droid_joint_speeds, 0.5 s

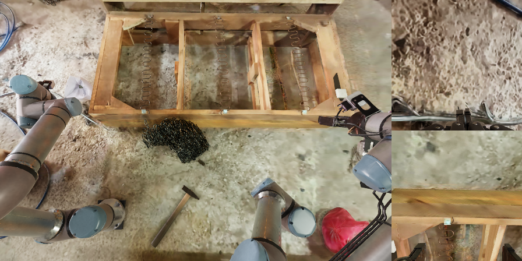R joints 45 -126 111 -94 -71 -41, 371 -490 412, 45 2 -89, 0 100 2, 88. L joints 100 -76 109 -132 -77 39, 528 716 127, 11 24 -97, 45 86 26, 3. Camera 137 4 1044, 28 -1 -96, 0 -100 1

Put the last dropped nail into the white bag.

[0.00, 0.00, 0.00, 0.00, 0.00, 0.00, 0.00, -0.08, 0.17, -0.38, 0.13, -0.19, -1.28, 1.00]
